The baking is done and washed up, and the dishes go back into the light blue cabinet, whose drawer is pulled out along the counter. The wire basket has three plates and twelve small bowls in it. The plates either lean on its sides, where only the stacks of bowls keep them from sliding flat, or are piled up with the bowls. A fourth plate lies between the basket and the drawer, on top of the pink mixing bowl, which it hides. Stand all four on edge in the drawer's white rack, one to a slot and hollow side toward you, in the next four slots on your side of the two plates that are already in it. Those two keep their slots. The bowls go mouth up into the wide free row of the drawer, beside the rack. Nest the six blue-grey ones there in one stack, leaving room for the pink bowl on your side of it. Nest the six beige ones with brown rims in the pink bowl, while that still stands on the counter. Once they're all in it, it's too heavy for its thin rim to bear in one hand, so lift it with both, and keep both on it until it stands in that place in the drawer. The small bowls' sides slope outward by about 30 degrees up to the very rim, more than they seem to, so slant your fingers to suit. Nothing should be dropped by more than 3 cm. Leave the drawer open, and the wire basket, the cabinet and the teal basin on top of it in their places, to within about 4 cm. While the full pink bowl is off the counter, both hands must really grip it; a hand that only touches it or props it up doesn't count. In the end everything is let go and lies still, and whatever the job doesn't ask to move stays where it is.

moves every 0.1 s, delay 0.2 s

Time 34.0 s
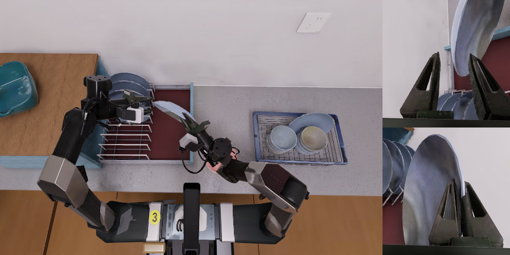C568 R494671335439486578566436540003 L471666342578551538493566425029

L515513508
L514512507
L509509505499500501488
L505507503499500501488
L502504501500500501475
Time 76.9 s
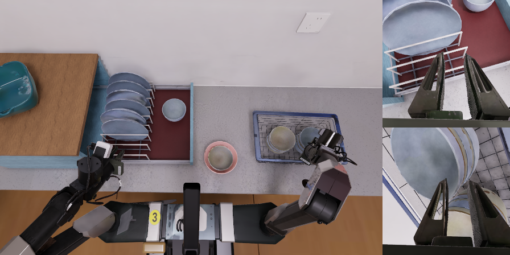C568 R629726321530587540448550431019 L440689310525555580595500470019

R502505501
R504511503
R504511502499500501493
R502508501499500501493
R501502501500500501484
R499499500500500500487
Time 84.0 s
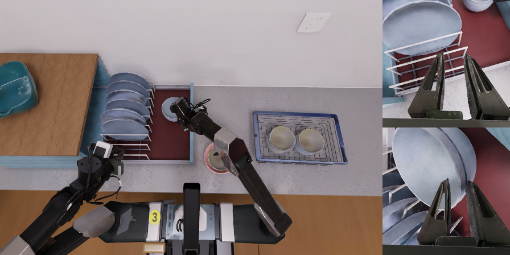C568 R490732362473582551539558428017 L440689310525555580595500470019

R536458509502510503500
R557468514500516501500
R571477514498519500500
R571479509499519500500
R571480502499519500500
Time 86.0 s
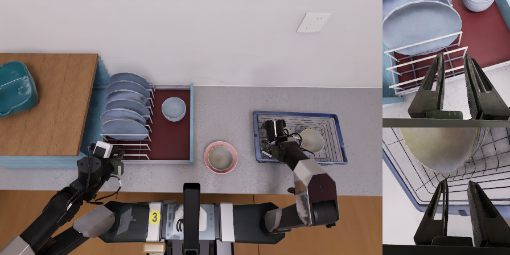C568 R590723326528587541452549428019 L440689310525555580595500470019

R506507503
R503504500
hold
hold
hold
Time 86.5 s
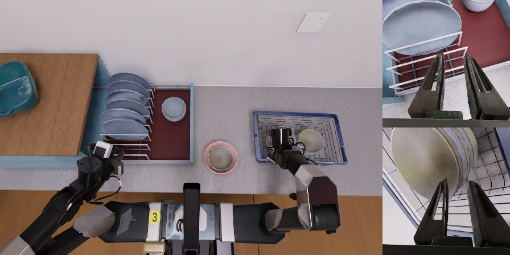C568 R596727322531586540448551432019 L440689310525555580595500470019

R502505501502500499500
R503511502503501498500
R503511500502501499493
R502508500500500500493
R501502500500500500484
R501500500500500500487
R500499499
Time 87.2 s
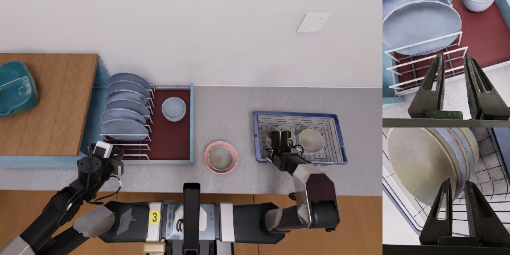C568 R597730323532584543448554434009 L440689310525555580595500470019

hold
R500490499
R500481499
R500467500
R500455502
R500457505504500499497
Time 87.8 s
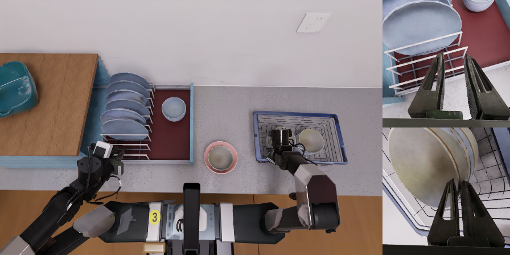C568 R597728322531586540448551431004 L440689310525555580595500470019

R500464506505500500497
R500479503503501500497
R500488502
R501494502
R501495502
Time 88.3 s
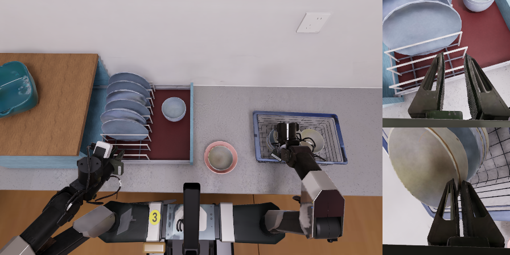C568 R597715322531586540448551432004 L440689310525555580595500470019

R500495502
R500494503
R501495502
R501497502
hold
hold
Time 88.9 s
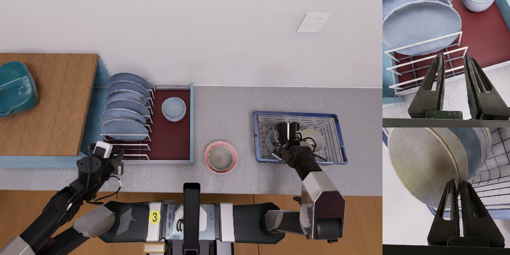C568 R597714322532585541447552433004 L440689310525555580595500470019

hold
R488493496500495500497
R477486492500490500497
R459480485501483500497
R448478481501478500497
R439484479500475501497
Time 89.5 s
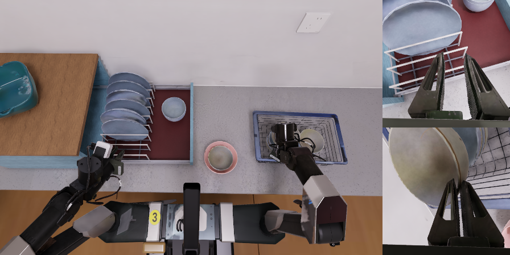C568 R591711321529585543453552429004 L440689310525555580595500470019

R437491478500474500497
R437504477499473500497
R438514476499473500497
R442525477499475500498
R444534477498476499498
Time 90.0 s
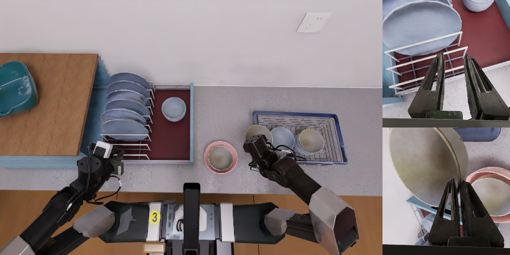C568 R564706312510584553484553417003 L440689310525555580595500470019

R451542479497480498498
R458546480498482497498
R475549486498488497498
R490550491498494497498
R500543495498498497498
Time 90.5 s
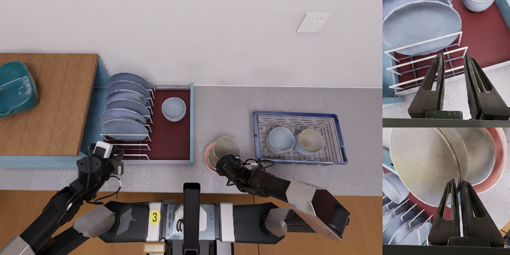C568 R540721305491584553511554417003 L440689310525555580595500470019

R503535497498499496498
R502521498498500497498
R502511498
R502504499499500499514
R502503499499500499510
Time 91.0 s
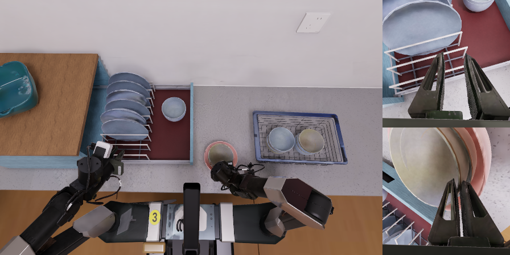C568 R538736303491585552515553416003 L440689310525555580595500470019

R502503499499500499505
R503504498
R502504498
R502503498
R501502499
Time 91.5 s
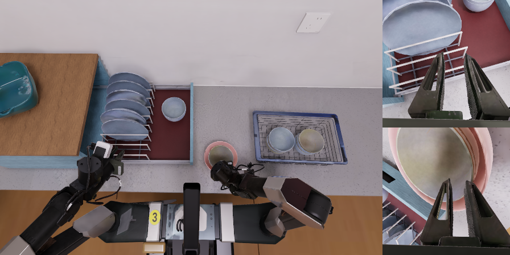C568 R538736303490585552515553417012 L440689310525555580595500470019

hold
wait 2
R501490496
R502480493
R506462494501502501508
R512450496501505502508
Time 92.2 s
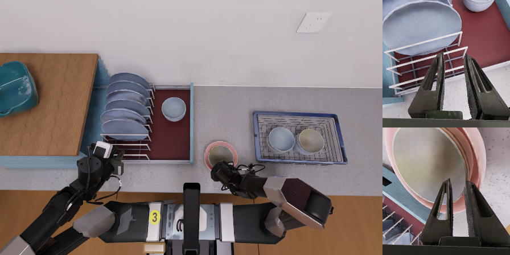C568 R539735302493586550515551415012 L440689310525555580595500470019

R528451507502513503505
R542457517502519504500
R554468523501524503500
R558475525501526502500
R561490525501527501500
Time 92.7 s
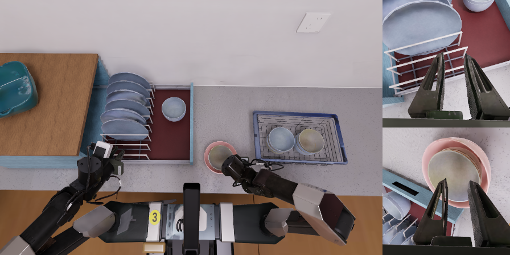C568 R552717304503586550499550414020 L440689310525555580595500470019

R562501525501528501500
R561515523500527500500
R559523521500526500500
R552533518498522500500
R545537517498519500500
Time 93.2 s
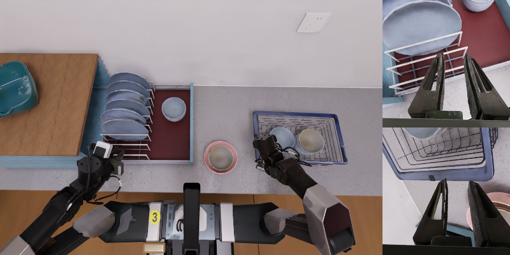C568 R580716315522586547463551423020 L440689310525555580595500470019

R529531511498511499500
R515523507498504499500
R505512503
R502504501
hold
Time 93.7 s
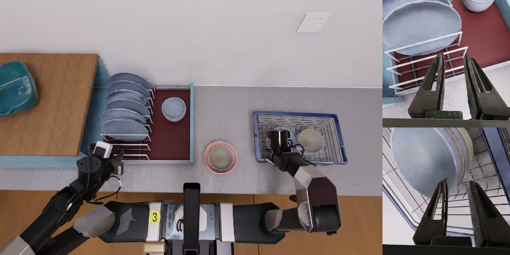C568 R595729321531586540448551431020 L440689310525555580595500470019

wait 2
R501505505
R502511509
R503512506500501500492
R502509502499501500492
R501503501499500500483
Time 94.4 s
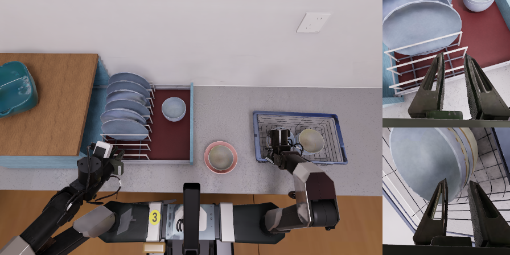C568 R596731323531586541448551432018 L440689310525555580595500470019

R500501501500500500487
R500499500
R500498499
R500488500
R500479499
R500464501
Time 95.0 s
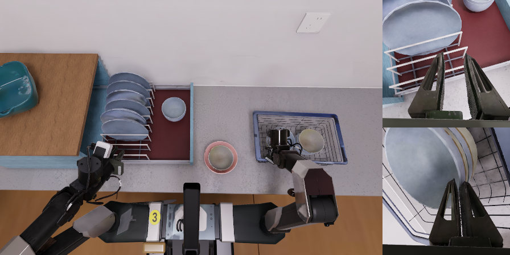C568 R596733323531587539448550431002 L440689310525555580595500470019

R500452504
R500454507505500500499
R500462506505500500499
R500478503
R501488503
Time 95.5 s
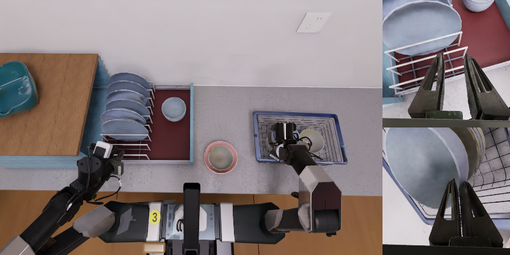C568 R596719323530588537448548430002 L440689310525555580595500470019

R501494502
R501495501
R500495501
R500495502
R500496502
R500497501
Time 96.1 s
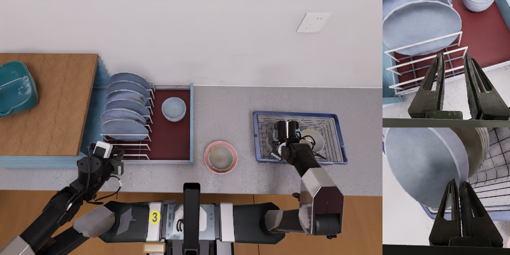C568 R596715323530587538447549430002 L440689310525555580595500470019

R500498501
hold
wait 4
R493493510500497500499
R486486520500493500499
R472479535501487500499
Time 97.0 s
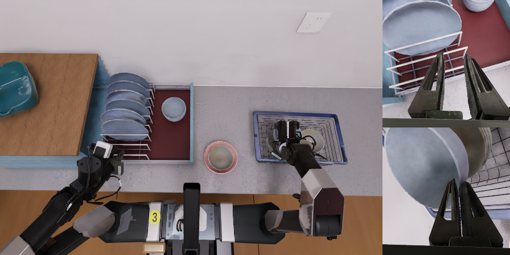C568 R596715323531587539447550431002 L440689310525555580595500470019

R462478542500483501499
R453480546500481501499
R451484544500482500499
R446489540500481500499
R442493538500480501499
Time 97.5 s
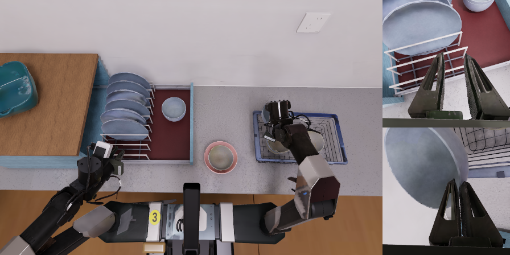C568 R582701341521585549465553423002 L440689310525555580595500470019

R438498533500480501499
R437502531500481500499
R434508525499481500499
R432512522500481500499
R430518516500480500499
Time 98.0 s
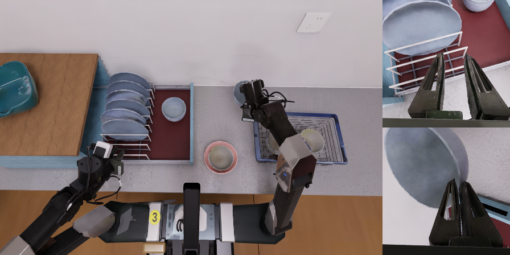C568 R556696359504583556490556418002 L440689310525555580595500470019

R429521512500481500499
R430525505500481500499
R430528502501481500499
R432531496501482500499
R433531493502483500499
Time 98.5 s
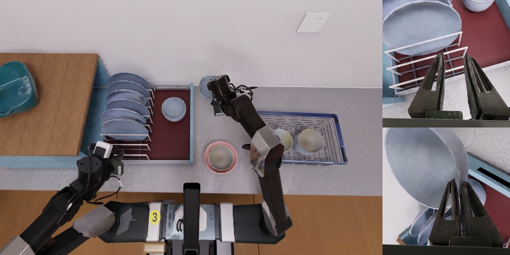C568 R524701367486580558516560421002 L440689310525555580595500470019

R435534488501483500499
R436535485501483500499
R454543486499487499499
R471550489497492498499
R489546492495496496499
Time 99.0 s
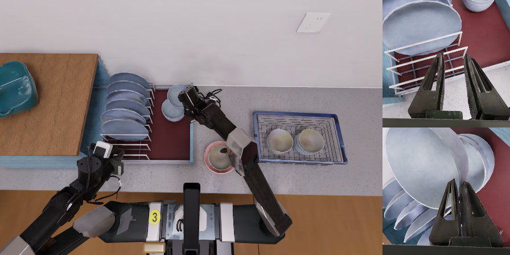C568 R495714364470578556536563431002 L440689310525555580595500470019

R497538496495498496499
R499520499497499498499
R500508499
R500502499499500500514
R499500500500500500511
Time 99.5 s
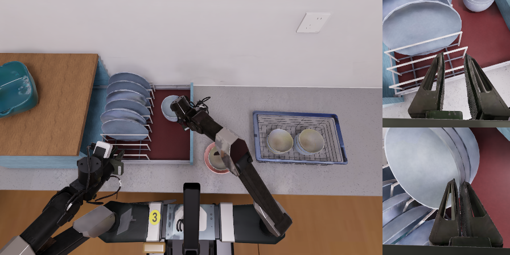C568 R490730362471582549542557430002 L440689310525555580595500470019

R500501499499499500507
R501505497
R501505498
R501503499
R501503499
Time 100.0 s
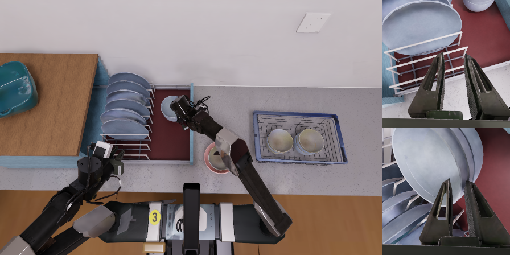C568 R489729362470581550542558431013 L440689310525555580595500470019

hold
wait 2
R500491499501500501508
R501482499503500502508
R509468497503500502500
R517456495503499501500
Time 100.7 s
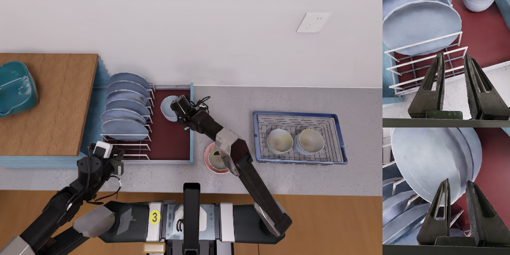C568 R490729362470581550542558430018 L440689310525555580595500470019

R540463494499497495500
R559475493494495490500
R570485493492496487500
R571488494492497486500
R569489492492496486500
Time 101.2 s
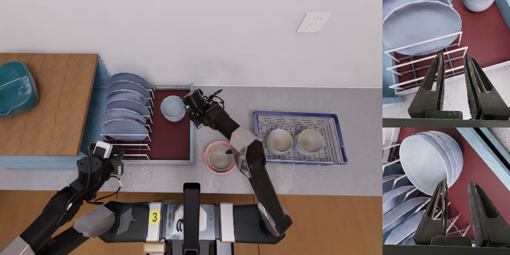C568 R506718358475586544553550432020 L440689310525555580595500470019

R569491492491496487500
R569493493492497487500
R570495493492497486500
R569497492491496486500
R569499492491497486500
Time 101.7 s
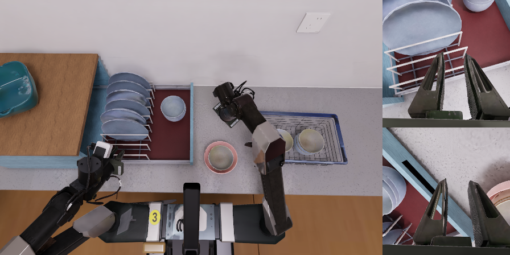C568 R539715353494596527570523432020 L440689310525555580595500470019

R570502492492497486500
R570503491492496485500
R570505490491497485500
R568507490491497486500
R568509490491497486500
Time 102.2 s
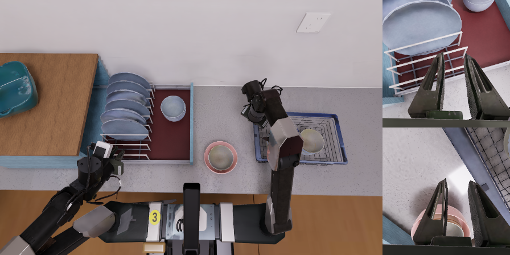C568 R572717348517598512579493439020 L440689310525555580595500470019

R569510490492497486500
R568511491492497486500
R568512490492497485500
R562516490493497487500
R557519490493498489500
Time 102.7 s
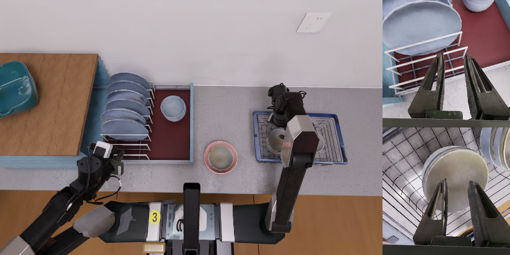C568 R605722343541591499579464451020 L440689310525555580595500470019

R538517493496500494500
R521516496
R508510498
R502505499
hold
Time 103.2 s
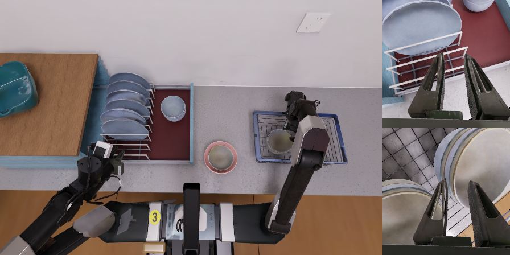C568 R625729339552585494575451456020 L440689310525555580595500470019

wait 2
R502506501
R503510501498499501500
R503510500498500501492
R503507500499501501492
R501502501500500500483
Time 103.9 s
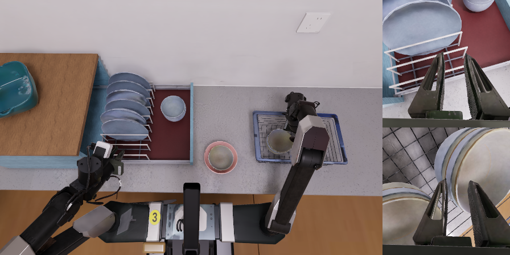C568 R626732339552585493576451457019 L440689310525555580595500470019

R499499500500500500487
hold
R499499501
R499489501
R499479500
R500464501
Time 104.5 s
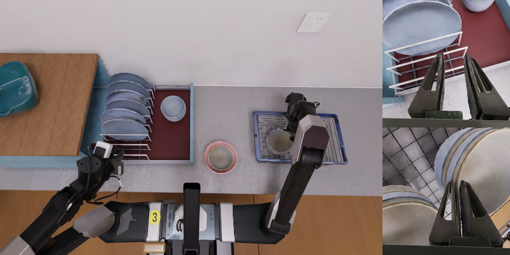C568 R626733339551586492576451457002 L440689310525555580595500470019

R501452502
R501454503503500499499
R501464503503500499499
R501481501
R502493501
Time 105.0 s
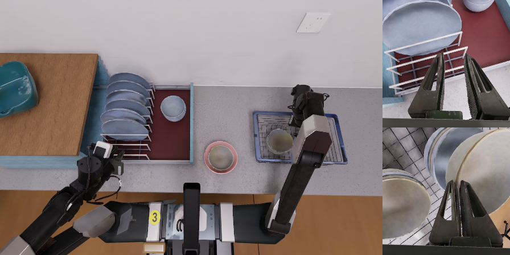C568 R625717339550586491576451458002 L440689310525555580595500470019

R502498499
R501498499
R501497499
R501497499
R501497500
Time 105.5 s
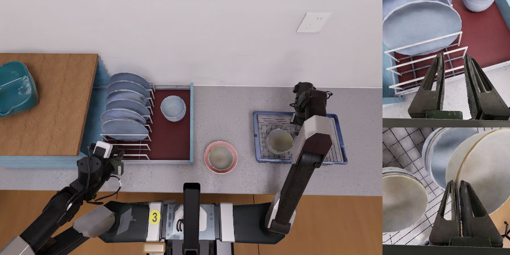C568 R625715340550586492576452457002 L440689310525555580595500470019

R501498500
R501498500
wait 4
R488492496500497500499
R476485493500494500499
R457476487501489500499
R444471485502486500499
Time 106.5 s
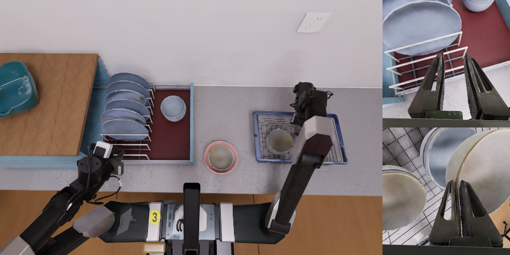C568 R624713338551586492577451459002 L440689310525555580595500470019

R436471481503484500499
R435474482503483500499
R434481480504482501499
R433486481505482501499
R432493479505482502499
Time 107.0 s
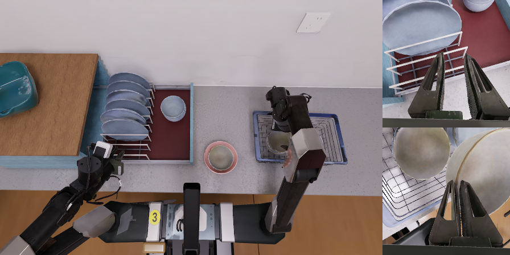C568 R598701331551586506584451475002 L440689310525555580595500470019

R431498479503482502499
R432507478501482501499
R433513479499481500499
R434522479497481498499
R435527480496482497499
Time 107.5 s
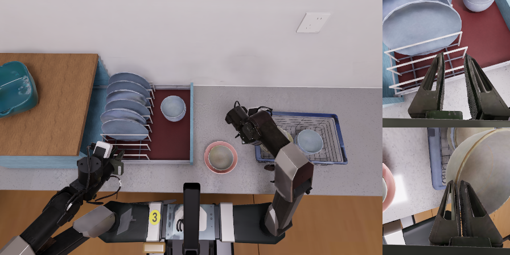C568 R567699323545586525589455494002 L440689310525555580595500470019

R436533480496483496499
R438536480496484495499
R442541481498485496499
R445545482499485497499
R465549486499490498499
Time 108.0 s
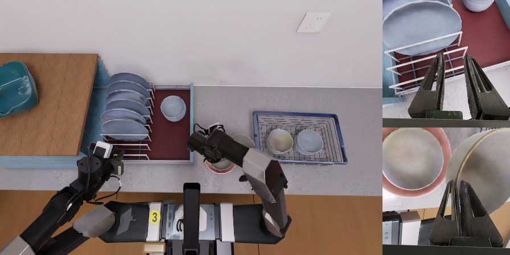C568 R538711315540585534586452518002 L440689310525555580595500470019

R483552491498495497499
R497544495498498497499
R500536497
R502520497
R502509498
